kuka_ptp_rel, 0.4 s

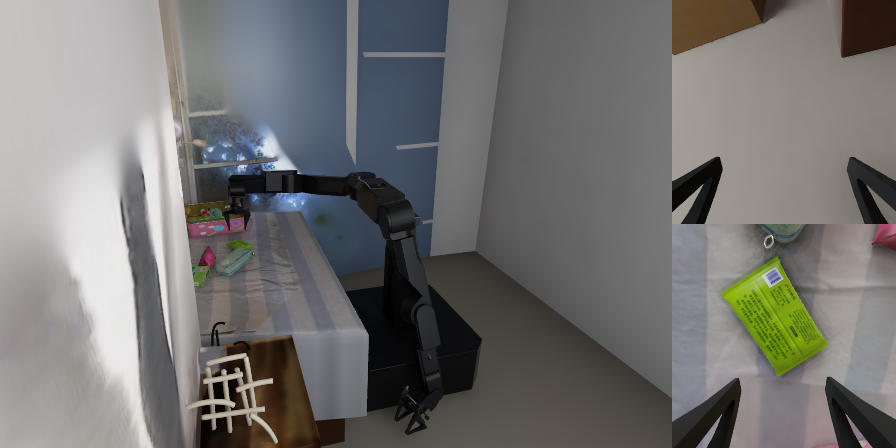R joints -88 34 79 -43 -73 86 66, 678 -261 83, 8 28 -96, 99 7 10, 66. L joints -8 -19 7 1 -4 0 59, 156 455 -492, 79 20 -58, 0 -95 -32, 99. Torso joints 253. Base. Camera 717 1547 796, -25 -90 -37, -96 26 0

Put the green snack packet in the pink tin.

R: PTP_REL {A1 0.35, A2 -1.82, A3 -0.65, A4 0.48, A5 12.97, A6 3.48, A7 -13.87}
R: GRIP(65.9)
